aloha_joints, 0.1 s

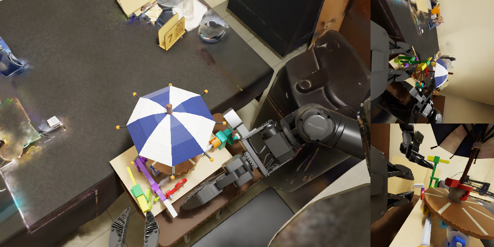R joints 7 -20 24 -106 -66 56 21, 234 105 81, 7 97 -24, 28 -25 -93, 38. L joints 73 68 6 -125 30 -32 9, 265 206 163, 77 -58 -27, -60 -80 1, 33. Camera 134 182 787, 35 -24 -91, -58 -82 0
[1.281, 1.193, 0.099, -2.177, 0.527, -0.557, 0.151, 0.35, 0.123, -0.354, 0.416, -1.853, -1.149, 0.971, 0.360, 0.41]

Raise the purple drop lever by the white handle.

[1.209, 1.195, 0.044, -2.176, 0.531, -0.530, 0.158, 0.37, 0.115, -0.334, 0.431, -1.836, -1.133, 0.962, 0.356, 0.41]
